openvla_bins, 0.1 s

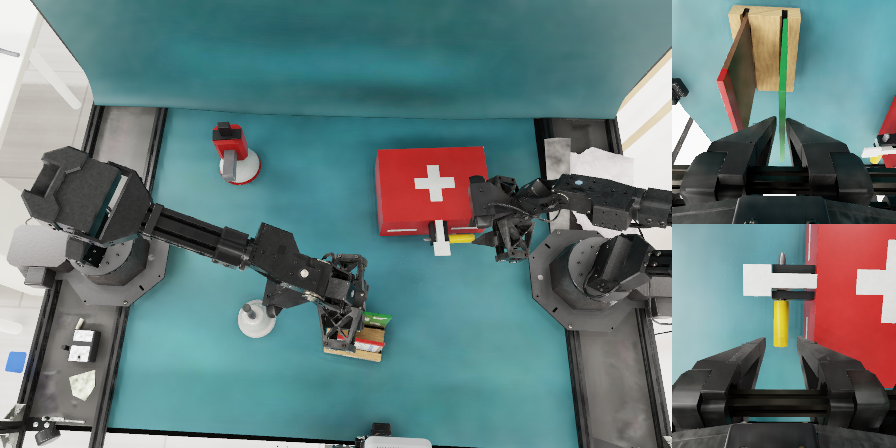R 268 15 930, -42 32 85, -4 -94 34, 30. L 41 154 846, 32 37 87, 15 -93 34, 5. Camera 988, 0 -34 -94

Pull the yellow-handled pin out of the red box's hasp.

128 128 128 128 128 128 122 128 128 128 128 128 128 0
